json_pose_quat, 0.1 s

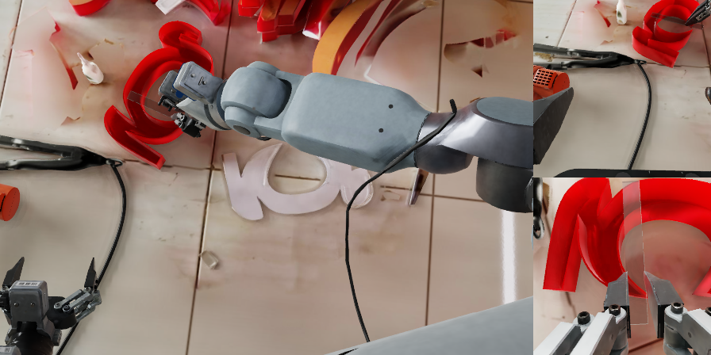R 525 125 75, 33 42 -85, 78 -63 -1, 15. L 300 335 230, 78 -22 -58, -27 -96 -1, 101. Camera 126 68 1202, 21 -6 -98, -26 -96 0
{"right": {"position": [0.525, 0.125, 0.075], "rotation": [0.122, -0.868, -0.411, -0.249], "gripper": 0.015}, "left": {"position": [0.300, 0.335, 0.230], "rotation": [0.059, 0.881, -0.124, 0.454], "gripper": 0.101}}

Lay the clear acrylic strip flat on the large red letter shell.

{"right": {"position": [0.526, 0.127, 0.066], "rotation": [0.120, -0.868, -0.413, -0.249], "gripper": 0.000}}
